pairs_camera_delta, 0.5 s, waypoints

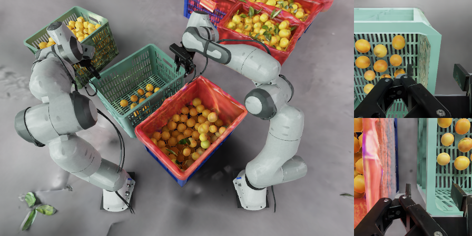R 26 -265 1094, -25 64 73, -68 -65 34, 60. L -477 -256 1088, 11 38 92, -67 -65 35, 62. Camera 1163, 0 -46 -89

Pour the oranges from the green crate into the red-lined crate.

R: position x=-5 y=+7 z=+7 rotation rx=-0.3 ry=+0.1 rz=+0.4 grip=-12 | L: position x=-1 y=+5 z=+9 rotation rx=-0.1 ry=+0.0 rz=+0.0 grip=-14
